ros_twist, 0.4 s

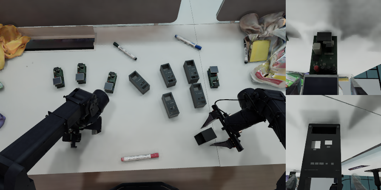R 268 -250 73, -23 60 -76, -93 -37 -1, 63. L 319 272 72, 1 64 -77, -100 -2 -2, 58. Camera 158 -3 756, 38 -2 -93, -3 -100 1

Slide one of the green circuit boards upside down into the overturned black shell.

right_twist: {linear: {x: -0.003, y: 0.017, z: -0.001}, angular: {x: -1.20, y: -0.46, z: -0.01}}
right_gripper: {position: 0.063}
left_twist: {linear: {x: 0.004, y: 0.022, z: -0.007}, angular: {x: -1.35, y: -0.01, z: 0.01}}
left_gripper: {position: 0.058}
